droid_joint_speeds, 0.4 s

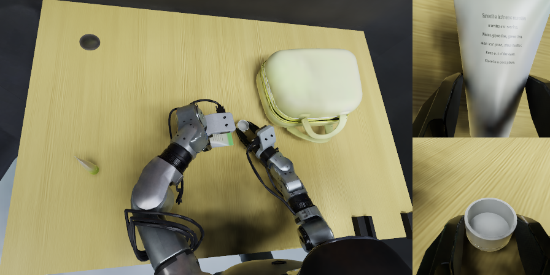R joints -39 -10 13 37 10 -2 20, 394 -52 20, 80 51 -32, 54 -84 0, 37. L joints -78 39 -56 26 -10 44 -72, 334 79 65, -2 -39 -92, -98 -17 10, 48. Camera 146 206 715, 28 -19 -94, -1 -98 19

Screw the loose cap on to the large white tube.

[0.15, -0.11, 0.07, -0.25, 0.02, 0.04, 0.22, 1.00, 0.21, 0.11, 0.29, -0.11, -0.24, -0.26, 0.00, 0.95]
